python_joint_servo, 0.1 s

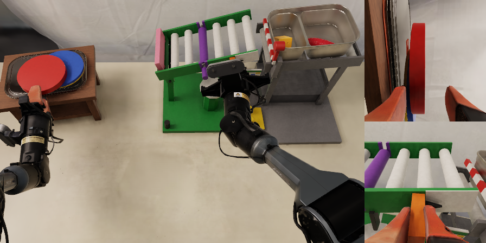R joints 30 108 -72 73 -34 -75, 514 -149 243, 96 -9 -26, -1 -95 31, 15. L joints 10 109 -39 -1 -64 -90, 471 359 195, 99 15 0, 0 0 100, 39. Camera -2 -8 849, 51 -1 -86, -2 -100 0
right.servo_j([0.521, 1.886, -1.252, 1.266, -0.587, -1.310])
right.gripper.move(0.015)
left.servo_j([0.173, 1.902, -0.682, -0.025, -1.113, -1.566])
left.gripper.move(0.039)

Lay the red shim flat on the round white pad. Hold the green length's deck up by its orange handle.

right.gripper.move(0.000)
left.servo_j([0.175, 1.925, -0.731, -0.023, -1.066, -1.566])
left.gripper.move(0.038)
